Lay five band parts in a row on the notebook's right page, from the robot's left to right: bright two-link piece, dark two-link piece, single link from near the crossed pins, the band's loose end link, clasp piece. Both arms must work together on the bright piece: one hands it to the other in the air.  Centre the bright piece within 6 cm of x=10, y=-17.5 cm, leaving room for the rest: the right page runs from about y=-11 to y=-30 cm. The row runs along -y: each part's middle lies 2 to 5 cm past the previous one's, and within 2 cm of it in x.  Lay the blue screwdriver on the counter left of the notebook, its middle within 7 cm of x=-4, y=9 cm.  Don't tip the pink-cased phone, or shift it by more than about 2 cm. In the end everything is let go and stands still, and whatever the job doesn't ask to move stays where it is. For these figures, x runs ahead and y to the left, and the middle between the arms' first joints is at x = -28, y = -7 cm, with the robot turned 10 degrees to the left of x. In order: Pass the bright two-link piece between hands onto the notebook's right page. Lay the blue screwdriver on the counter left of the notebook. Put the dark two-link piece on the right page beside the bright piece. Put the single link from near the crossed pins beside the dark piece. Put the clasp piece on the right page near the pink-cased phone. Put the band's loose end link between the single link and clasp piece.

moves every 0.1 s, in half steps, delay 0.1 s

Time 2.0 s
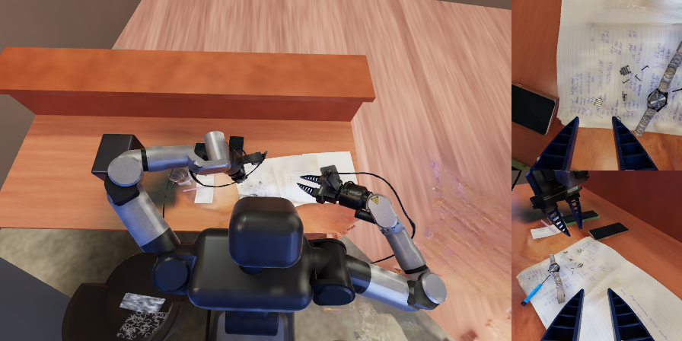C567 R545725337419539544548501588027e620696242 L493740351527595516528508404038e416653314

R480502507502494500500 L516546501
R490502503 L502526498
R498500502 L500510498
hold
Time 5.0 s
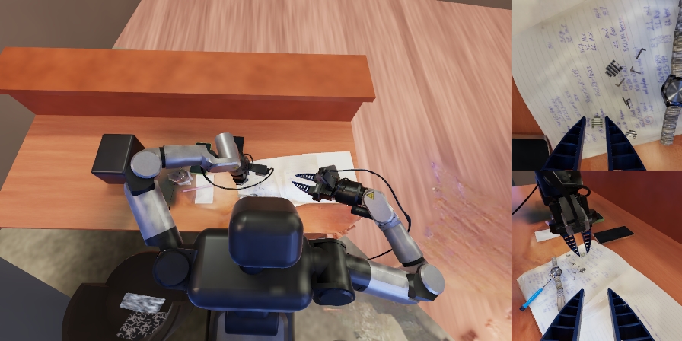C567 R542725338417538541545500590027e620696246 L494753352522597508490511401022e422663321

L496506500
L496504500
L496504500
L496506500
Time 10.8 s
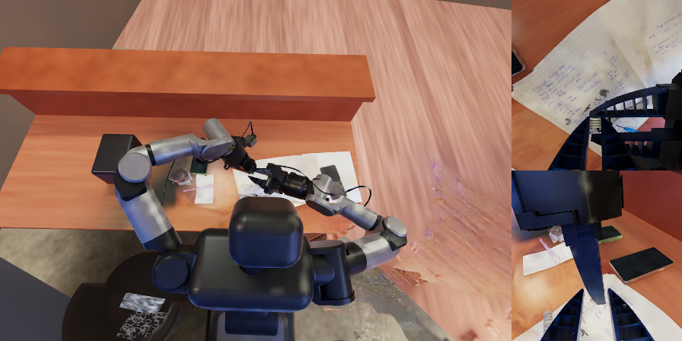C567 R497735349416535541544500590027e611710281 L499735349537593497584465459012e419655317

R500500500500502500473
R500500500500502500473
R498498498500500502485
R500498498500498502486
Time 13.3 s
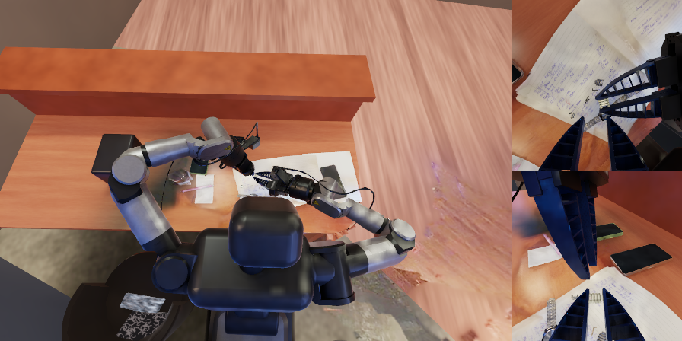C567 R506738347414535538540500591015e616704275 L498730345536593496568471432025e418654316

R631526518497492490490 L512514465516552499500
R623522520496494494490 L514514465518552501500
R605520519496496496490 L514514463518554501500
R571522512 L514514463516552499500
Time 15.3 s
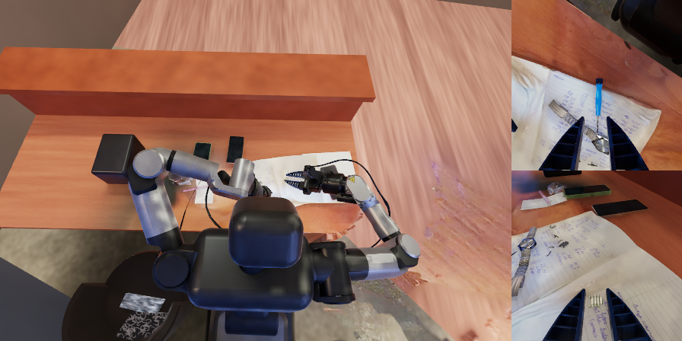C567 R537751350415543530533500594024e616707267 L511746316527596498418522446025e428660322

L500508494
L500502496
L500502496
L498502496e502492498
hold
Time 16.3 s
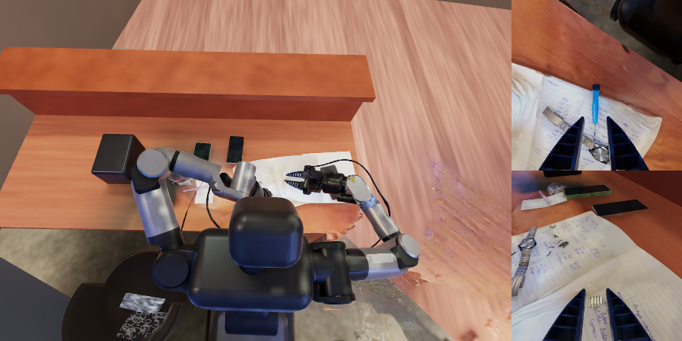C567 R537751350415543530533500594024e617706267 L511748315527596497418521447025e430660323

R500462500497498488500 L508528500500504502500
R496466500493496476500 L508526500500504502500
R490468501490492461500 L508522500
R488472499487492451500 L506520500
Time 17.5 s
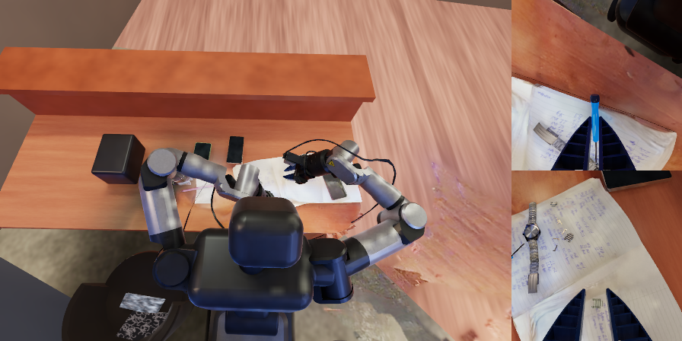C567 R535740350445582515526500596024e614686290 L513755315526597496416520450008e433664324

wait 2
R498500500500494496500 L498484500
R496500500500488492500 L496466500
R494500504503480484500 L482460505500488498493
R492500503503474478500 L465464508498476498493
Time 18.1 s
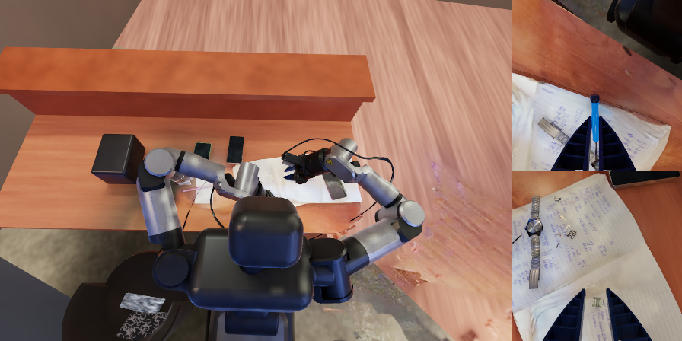C567 R535741350448585512520498598024e612686293 L512751315526597496417520448008e431662323

R486500505506468474500 L443480511496462498493
R486500505506462470500e454466559 L427492514496452498493
R484500505506460468500e448456559 L417498513494450498493
R490500507508460466500 L417500513494450498493
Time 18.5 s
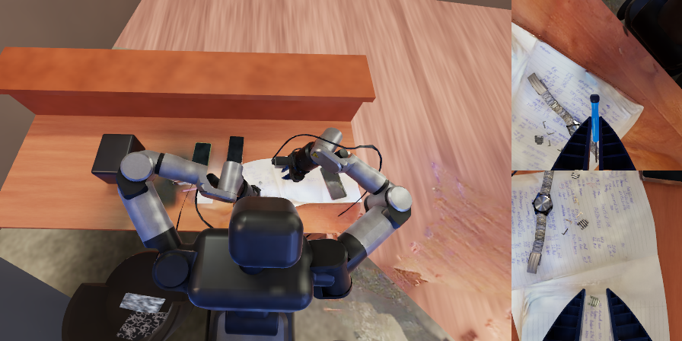C567 R533742350468595503490493599024e602682305 L497747318528596502440519422008e416658316

R486500505506460466500 L417502513494450498493
R486500503506460466500 L417500513494450498493
R488500505508460466500 L429504512494452498493
R492500505506462466500 L441510508494458498493
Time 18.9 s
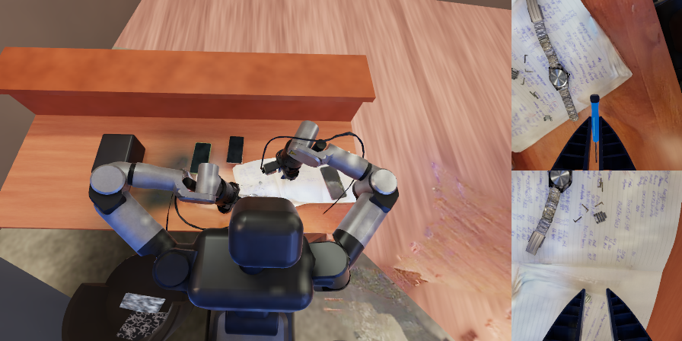C567 R530742350491600502460494591024e590674314 L481747321528596508474516405008e402658307

R492500505506466470500 L462530504496476498493
R494498506505472476500 L476548503500490500493
R496498504503480482500 L488546497
R496500502503488488500 L496536494
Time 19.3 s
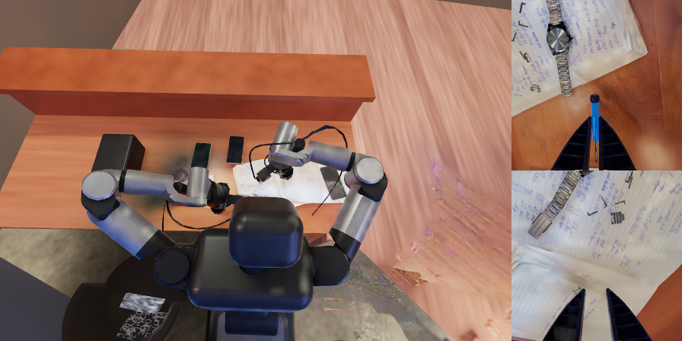C567 R529743351508600504441501581024e581665318 L475755322528596511485515402008e397661304

R498500502502494494500 L500518496
Re492482500 L500506496
Re494484498
hold
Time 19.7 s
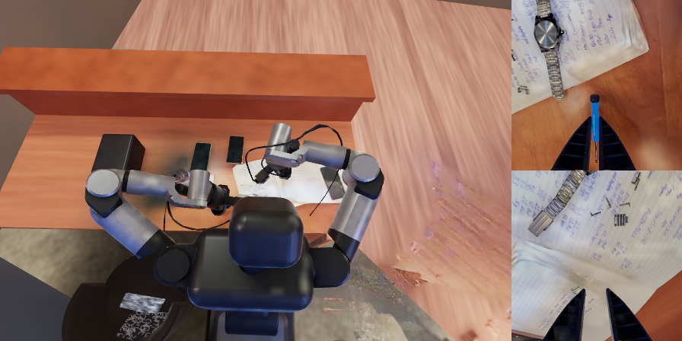C567 R529743351510599505439502579024e578663319 L475757322528596511485515402008e397662305

hold
hold
L500502498498502500517
L500502498498500500517
L500500500500500500512
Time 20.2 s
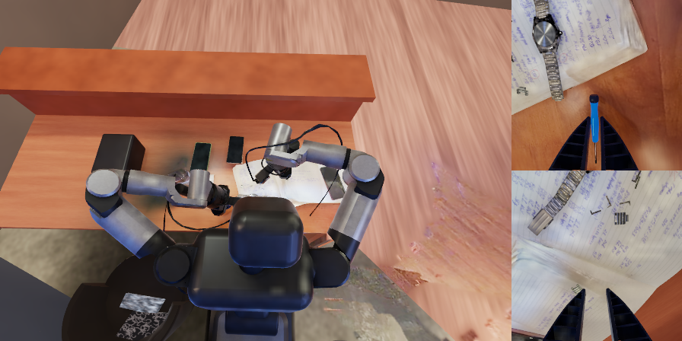C567 R529743351510599506439502579024e578662319 L475757322528596510485515402016e397662305

hold
L498502496
L498502496
L498502496
L494484498
L492466498
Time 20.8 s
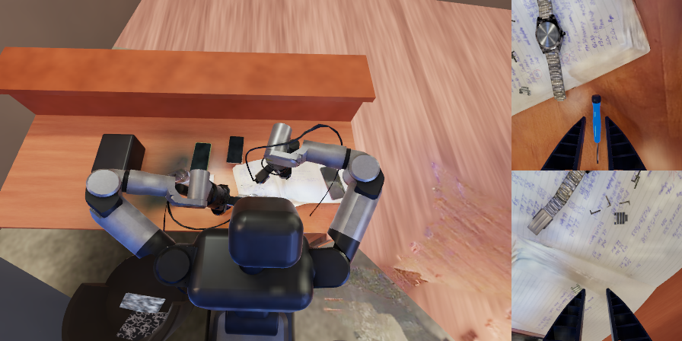C567 R529743351510599506439502579024e577662319 L475756321527596509484514402022e396661303

R484500495 L481440509500496498500
R469502490e468472502 L467426510500494496500
R445504485e447466507 L437426516499484488500
R435502486 L413430521495474484500
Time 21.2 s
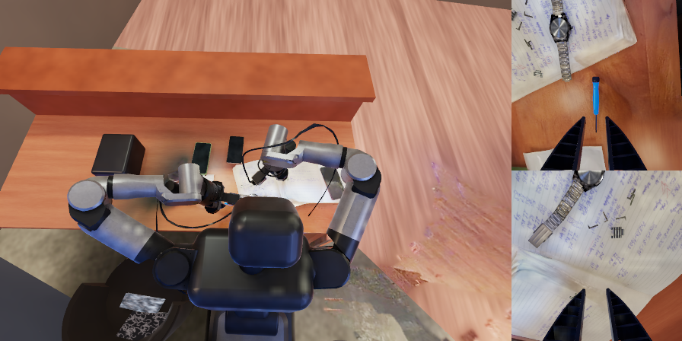C567 R524743349509599505439502579024e574660319 L469745321529595509488513402023e391658294

R425506481 L398434522493468482500
R427510479 L398436522493470482500
R449516487e448488503 L398440522493470482500
R472524494e464486500 L401440520493470482500
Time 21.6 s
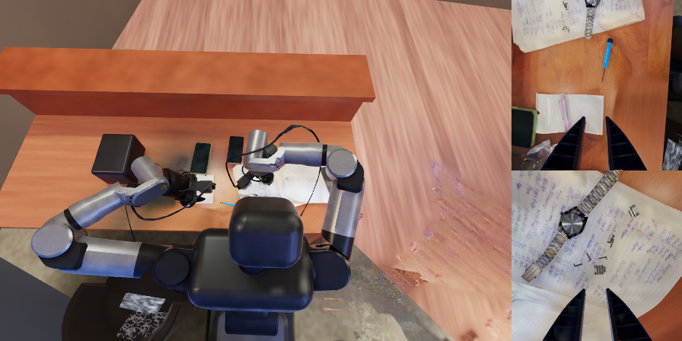C567 R508746345509599505438502579024e561658322 L446731325540591510511506401023e379660268

R496516504 L413448517495474484500
R498504500 L427454516497478488500
L447466511497484490500
L463474510498490492500
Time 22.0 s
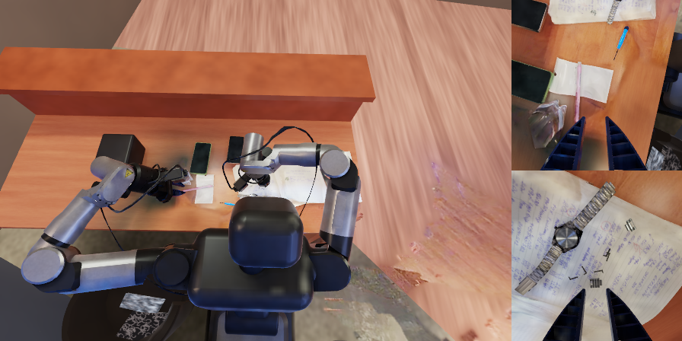C567 R508747345510599506439502579024e558656321 L432723327546588512525500403023e378662257

Re492488496 L482486507500494496500
Re492488496 L494492504
R502500504 L500496502
L500496502
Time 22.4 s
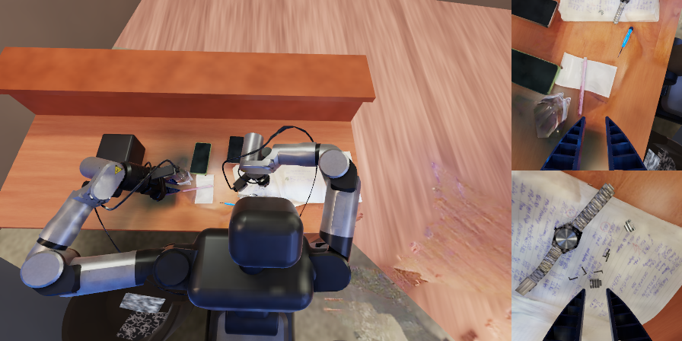C567 R508747345510599506439502579024e558655321 L428721328548587513529499404023e378662256

L500496502
L500496502
hold
hold
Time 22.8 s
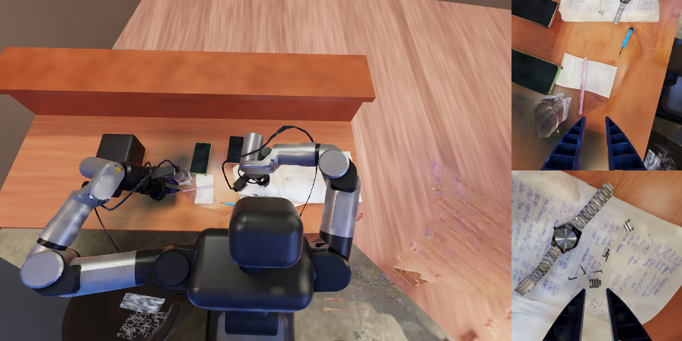C567 R508748345510599506439502579024e557655321 L428720328548587514529499404023e378662255

hold
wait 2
R502518500498494500500
R504536502498490498500
R508538500498494498500
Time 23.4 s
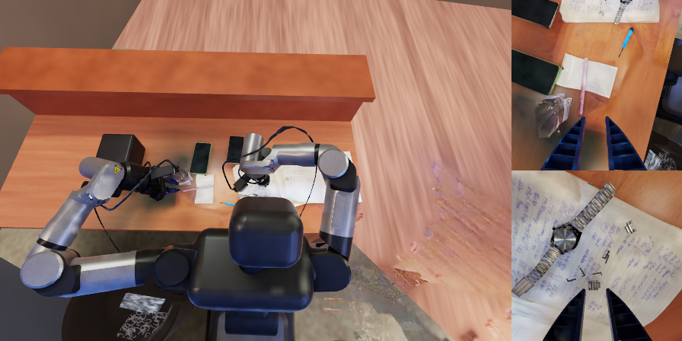C567 R508750345510599506436502577024e557656321 L428720328548587514529499404023e378662255

R506530500
R504516500
R500506498
R500504498
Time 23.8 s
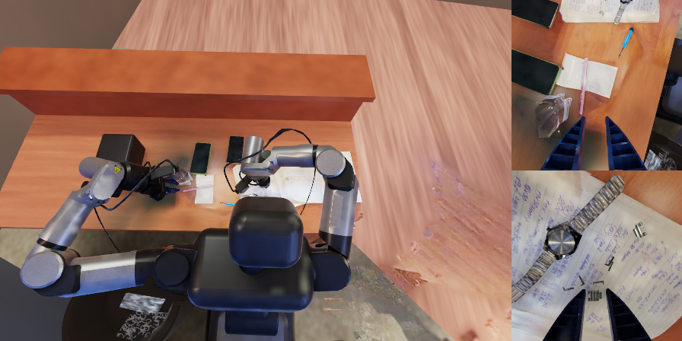C567 R509754346510599505435503576023e557658322 L428720328548587514529499404023e378662255

R502504498
R502504498500500500477
R502504498500500500477
R502504498498500500486
R502504498498500500486
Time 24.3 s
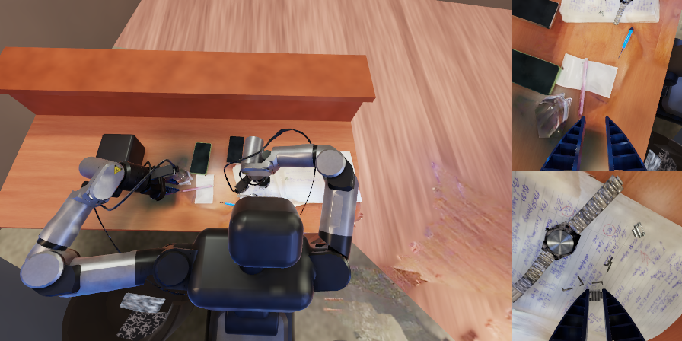C567 R508754346510599506435502576015e557658322 L428720328548587514529499404023e378662255

R502504498500500500486
R502504498
R502504498
R502504498
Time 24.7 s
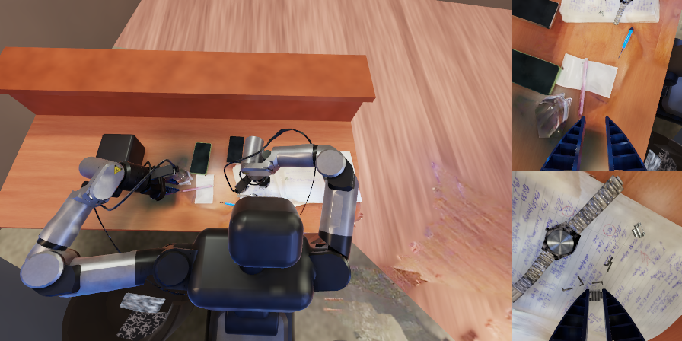C567 R508754346510599506435502576015e557658322 L428720328548587514529499404023e378662255

R502504498
R502504498
R502504498
R502504498
R502504498
R504486498
R504470498
R514456501500508502490
R526452504500518504490
R548468507502534508490
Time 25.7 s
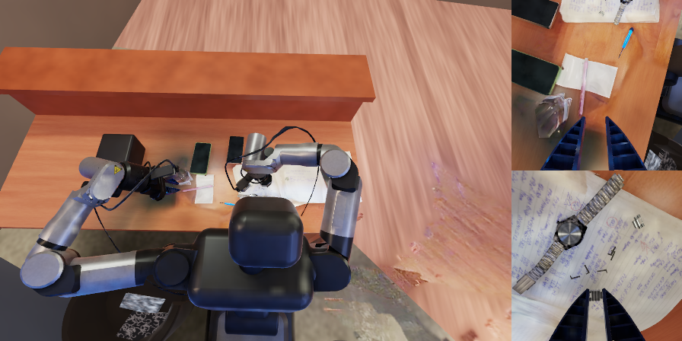C567 R511748345510599504438503579015e561656321 L428720328548587514529499404023e378662255

R562484506501546510490
R574496505499550510490
R574500505499552510490
R576500505501552512490
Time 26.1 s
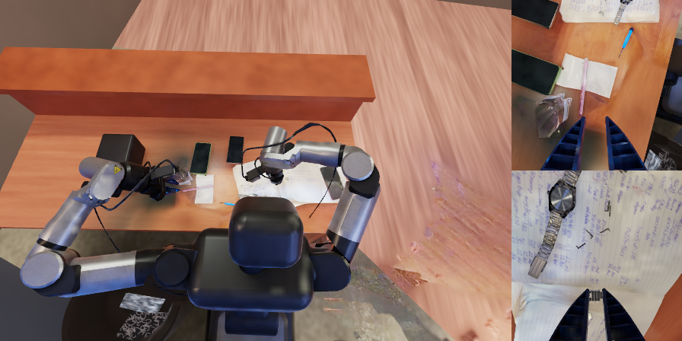C567 R523745347504600503468499595015e574653317 L428720328548587514529499404023e378662255

R576500505501550512490
R574502503499550510490
R566504502499548510490
R550516501500534508490
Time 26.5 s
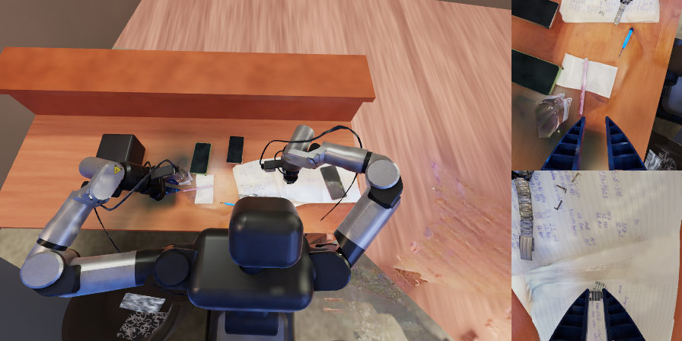C567 R540745348496600503509497600015e589654310 L428720328548587514529499404023e378662255

R538526500500524506490
R522530499500512502490
R510532499e512526503
R502520498e506522504
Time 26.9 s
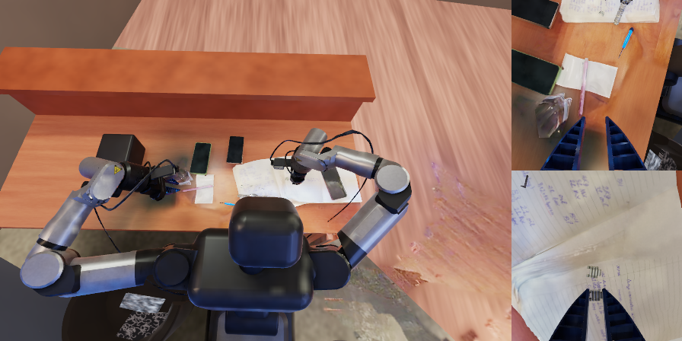C567 R545750349494600504520497598015e594655307 L428720328548587514529499404023e378662255

R498506496
hold
hold
R498500498500500500514
R498500498500500500507
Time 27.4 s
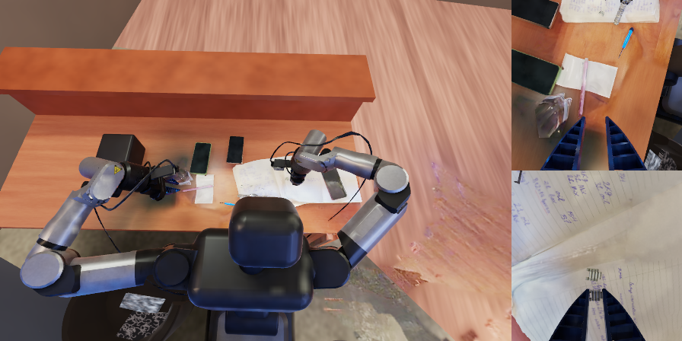C567 R545752349494600504520497598016e595658307 L428720328548587514529499404023e378662255

hold
hold
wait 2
R496482500
R492464500
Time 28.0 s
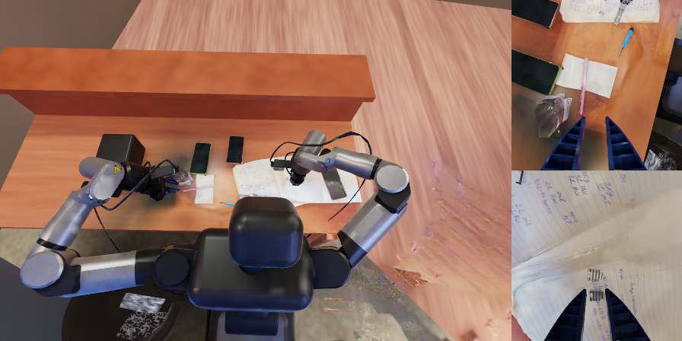C567 R545751348494600503520498598022e594657308 L428720328548587514529499404023e378662255

R458464499500502500500
R428474496500504498500
R398484492500502496500
R382492491500504494500
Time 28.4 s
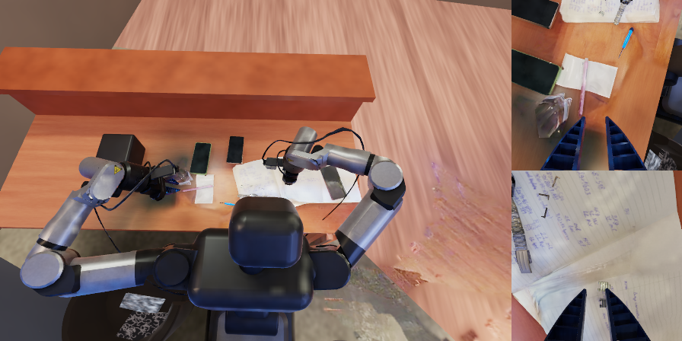C567 R532746346496600503523498597022e585655312 L428720328548587514529499404023e378662255

R376496488500504494500
R376496488500502496500
R378496490500504496500e388514529
R378496490500504494500e384518521
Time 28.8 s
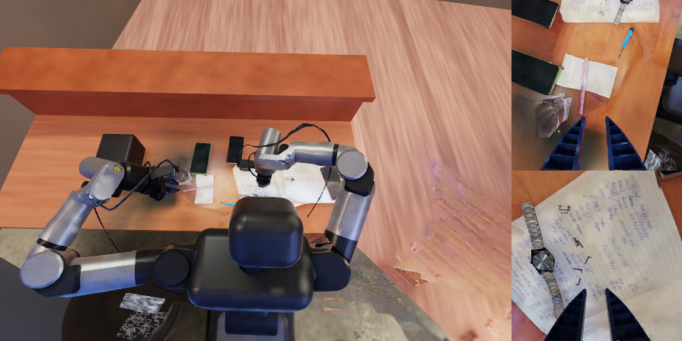C567 R507746343500600502527498596022e563655320 L428720328548587514529499404023e378662255

R390500489500504496500
R404502490500504498500
R442514496
R470526500
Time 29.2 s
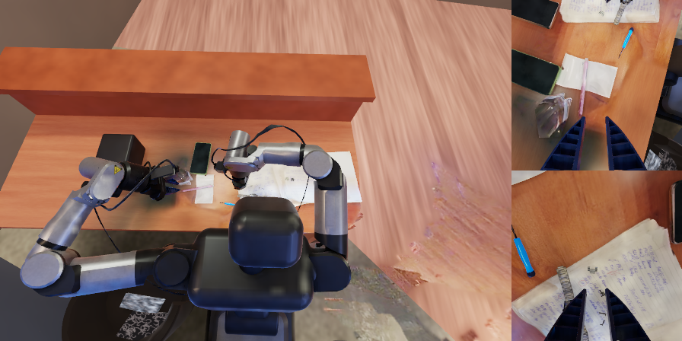C567 R490747341502600502529498596022e546658322 L428720328548587514529499404023e378662255

R492518503
R498506502
hold
hold
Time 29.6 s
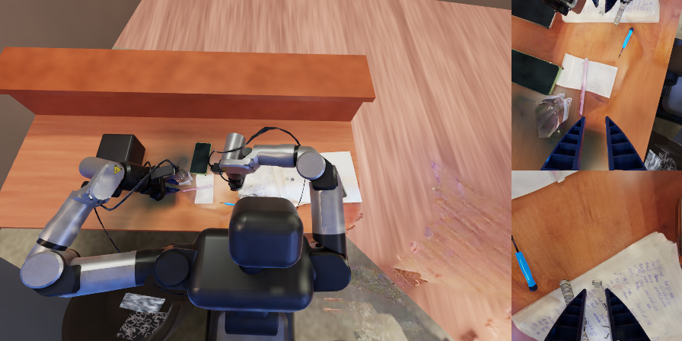C567 R487750341502600502529498596022e543661322 L428720328548587514529499404023e378662255

hold
R500518502502508500500
R502536504502516498500
R504538498500510498500
R502530500
R502516500
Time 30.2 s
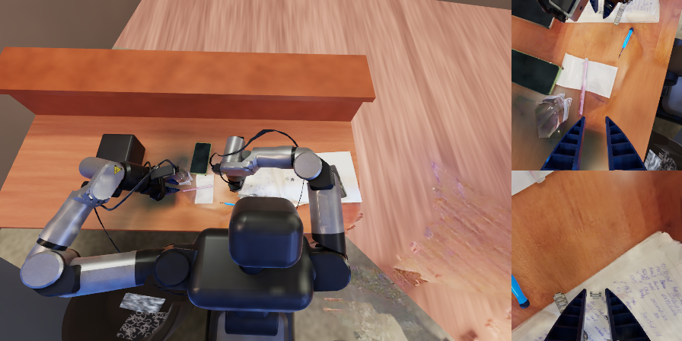C567 R487756342503600503536496593022e542663322 L428720328548587514529499404023e378662255

R502506498
R502506498
R502506498
R502506498500500500479
R502506498500500500479
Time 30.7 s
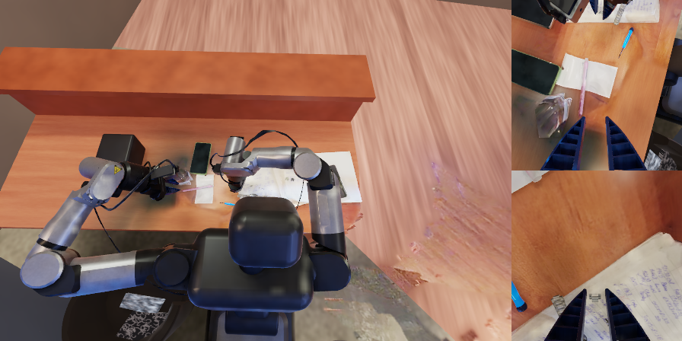C567 R487756343503600504536495593012e542663322 L428720328548587514529499404023e378662255

R500506492498500500488
R500506492498500500488
R500506492498500500488
R500506492
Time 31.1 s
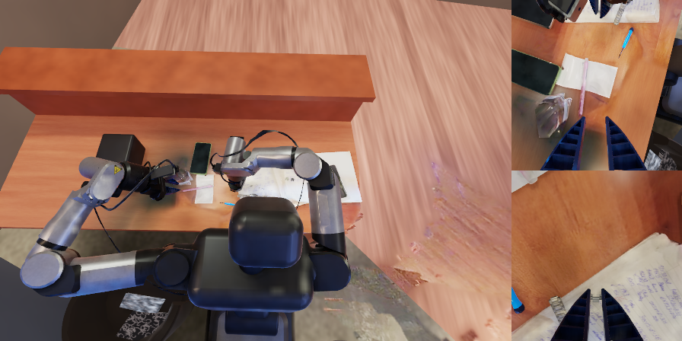C567 R487756343503600504537495593012e543662322 L428720328548587514529499404023e378662255

R500506492
R500506492
R500506492
R500506492
R500506492
R500506492
R500506492
R500486492
R500468492
R520442501500496500490
R540430504
R580454509502494504490
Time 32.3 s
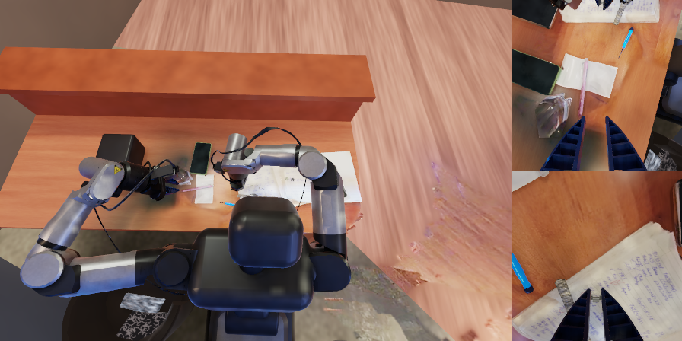C567 R491749342503600503536496593012e547659322 L428720328548587514529499404023e378662255

R610484511502490508490
R628500508500490506490
R628502506498492506490
R628500508498492506490
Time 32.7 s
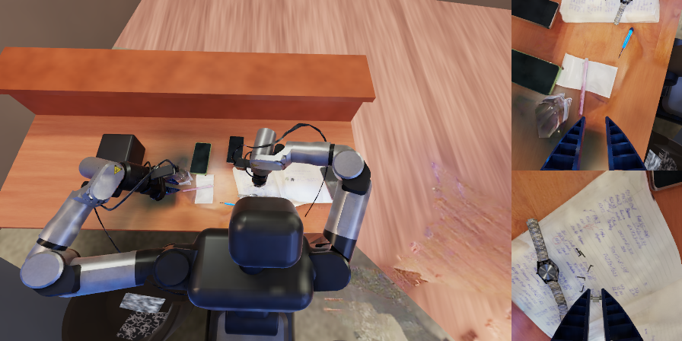C567 R512745344498600503529497596012e569655319 L428720328548587514529499404023e378662255

R630500508500492506490
R624500508500492506490
R622502508500494506490
R598514506500496506490
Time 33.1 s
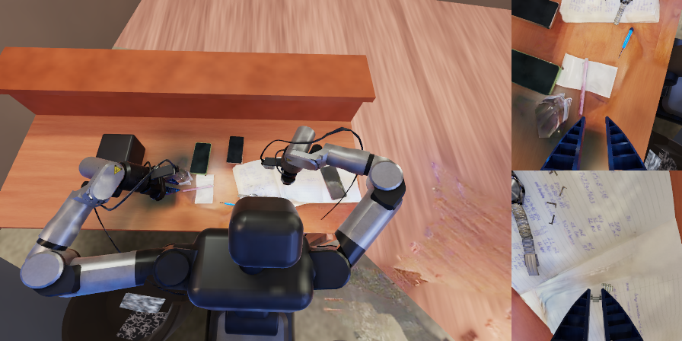C567 R541745347493600503521499598012e592656308 L428720328548587514529499404023e378662255

R576528503500498504490
R540534498
R516536497
R502522496
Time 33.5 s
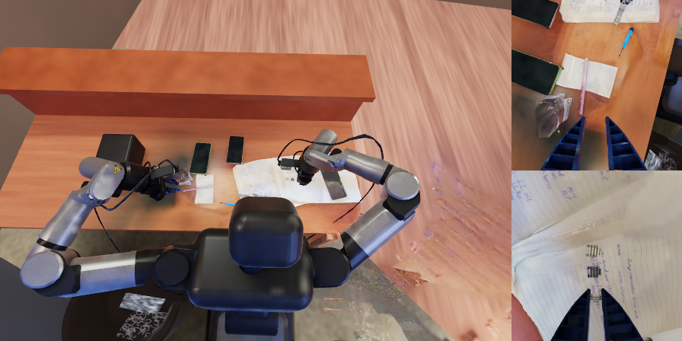C567 R551750347491600503520499598012e600659303 L428720328548587514529499404023e378662255

R500508496
hold
hold
R500500498500500500514
R500500498500500500513
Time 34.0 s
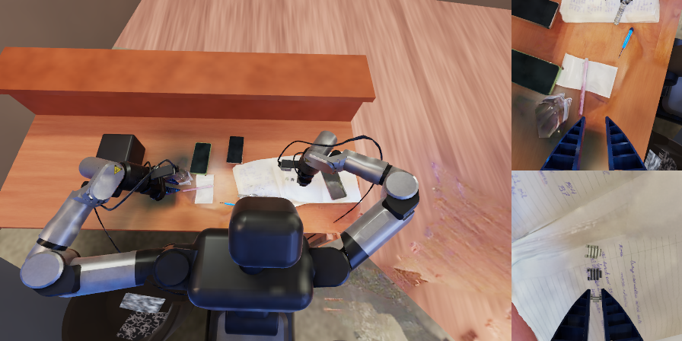C567 R551752347491600503520499598013e601659303 L428720328548587514529499404023e378662255

R498502498500498500510
R500502498
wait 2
R496482496
R492464494
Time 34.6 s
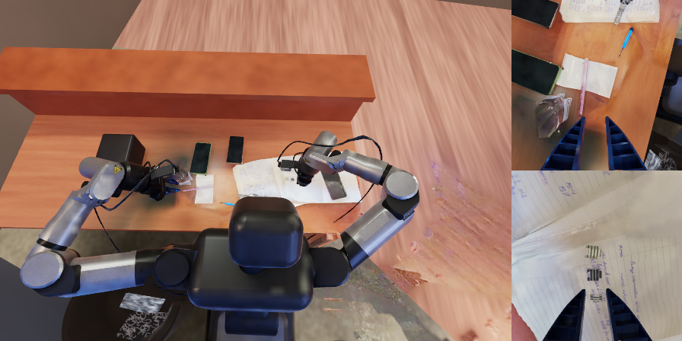C567 R551751346492600502519499598024e600659303 L428720328548587514529499404023e378662255

R463460478
R436470460504500498500
R412482440506496496500
R400488434506494494500
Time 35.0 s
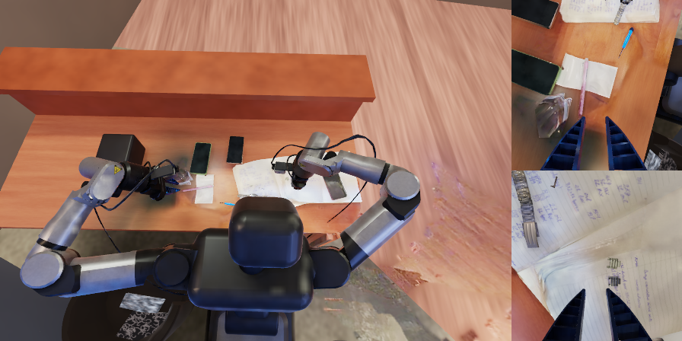C567 R540746339493600505522497598024e596655305 L428720328548587514529499404023e378662255

R406492436504492496500
R417494447506492496500
R446508467504494496500
R467520482502494498500
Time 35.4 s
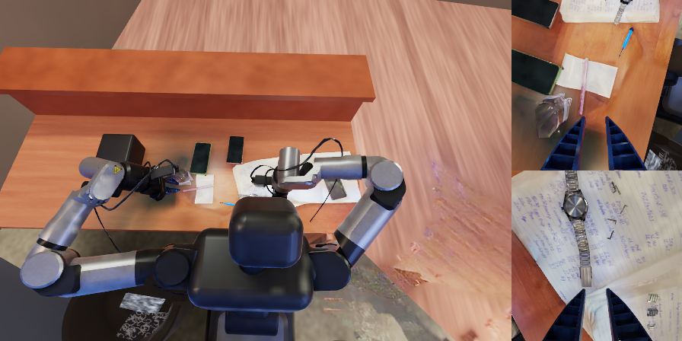C567 R524746328496600507518494598024e587653311 L428720328548587514529499404023e378662255

R488514493e491514511
R498504496e502510504
hold
hold
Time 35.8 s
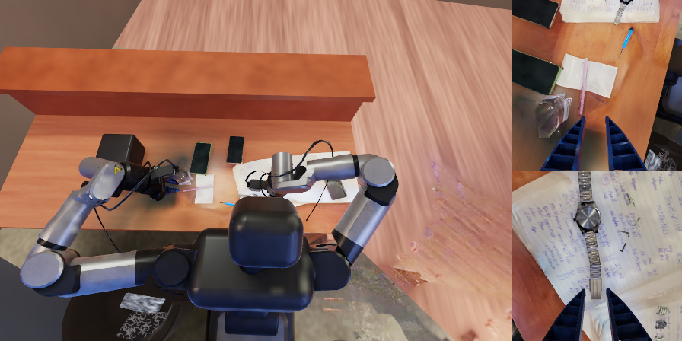C567 R522748327496600507517494598024e584654313 L428720328548587514529499404023e378662255

hold
R500516502500500502500
R504534502498500504500
R506536496
R502530498
